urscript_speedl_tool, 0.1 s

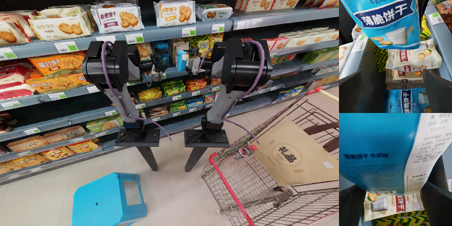R 83 316 634, -93 2 36, 8 -96 26, 78. L -20 311 620, 96 -2 26, 2 100 0, 86. Camera 441, -1 79 61, 100 1 0

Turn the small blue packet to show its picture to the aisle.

speedl(in_tool([-0.006, -0.011, 0.018, 0.04, 0.21, -0.18]), a=5) # right
rq_move(46) # right
speedl(in_tool([0.000, 0.000, 0.000, 0.00, 0.00, 0.00]), a=5) # left
rq_move(0) # left
